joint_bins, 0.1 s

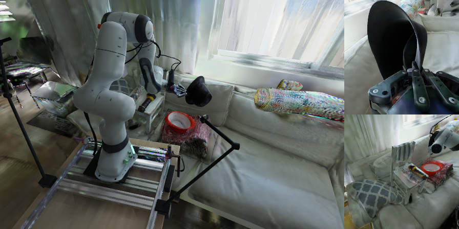R joints -7 34 -2 -124 -103 118 -13, 549 -276 436, 23 -91 -35, -97 -18 -17, 4. Camera -488 -376 1135, 74 16 -65, 21 -98 0

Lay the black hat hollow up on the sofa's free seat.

121 132 126 131 126 133 146 0
